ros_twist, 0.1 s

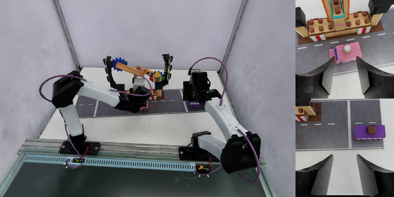R 248 -261 179, 84 8 -54, 9 -100 -1, 48. L 269 15 122, 93 -4 -35, -5 -100 -2, 43. Camera -459 -83 819, 72 5 -69, 6 -100 -1

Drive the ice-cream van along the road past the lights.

right_twist: {linear: {x: 0.000, y: 0.000, z: 0.000}, angular: {x: -0.01, y: -0.01, z: 0.02}}
right_gripper: {position: 0.048}
left_twist: {linear: {x: 0.014, y: -0.007, z: -0.017}, angular: {x: -0.02, y: 0.00, z: -0.01}}
left_gripper: {position: 0.042}
